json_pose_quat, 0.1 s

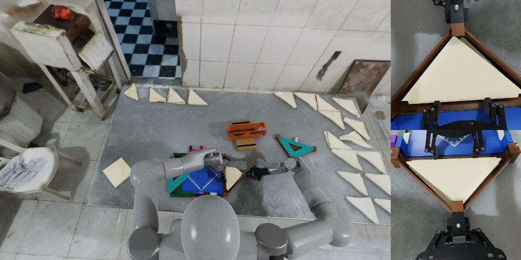R 375 -279 25, 2 76 -65, 100 -2 0, 18. L 379 -136 24, -1 -35 -93, -100 3 0, 70. Camera 14 45 1227, 49 -1 -87, -1 -100 0
{"right": {"position": [0.375, -0.279, 0.025], "rotation": [0.292, -0.651, -0.635, -0.297], "gripper": 0.018}, "left": {"position": [0.379, -0.136, 0.024], "rotation": [0.131, 0.685, -0.706, 0.124], "gripper": 0.070}}

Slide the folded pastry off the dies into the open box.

{"right": {"rotation": [0.291, -0.651, -0.635, -0.298], "gripper": 0.004}, "left": {"position": [0.378, -0.129, 0.032], "rotation": [0.137, 0.684, -0.705, 0.129]}}
